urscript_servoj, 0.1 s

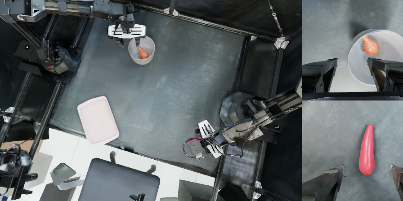R joints 50 -19 57 -4 36 12, -179 -295 52, -18 20 -96, 75 66 0, 51. L joints 25 4 14 0 68 -83, 141 127 124, 1 -4 -100, 28 -96 5, 55. Camera -234 -83 960, 18 5 -98, 28 -96 0
servoj([0.8666, -0.3280, 0.9956, -0.0739, 0.6289, 0.2050]) # right
rq_move(57) # right
servoj([0.4290, 0.0770, 0.2464, -0.0042, 1.1938, -1.4552]) # left
rq_move(43) # left

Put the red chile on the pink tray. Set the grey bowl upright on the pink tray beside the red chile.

servoj([0.8501, -0.1827, 1.0477, -0.0957, 0.4510, 0.2324]) # right
rq_move(101) # right
servoj([0.4321, 0.1174, 0.3270, -0.0010, 1.0918, -1.4538]) # left
rq_move(77) # left
